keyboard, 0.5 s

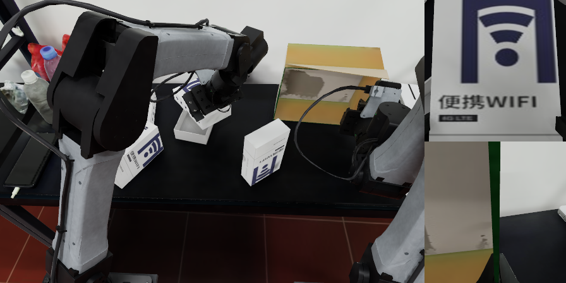R 342 478 487, 24 17 96, 97 1 -24, 2. L -28 487 505, -30 85 43, 82 0 57, 86. Camera 555, -3 78 62, 100 3 0

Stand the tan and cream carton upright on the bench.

R> a5 r1 s14 k11 e1 j2 x2 L> d1 r35 s1 k2 e7 l3 x41
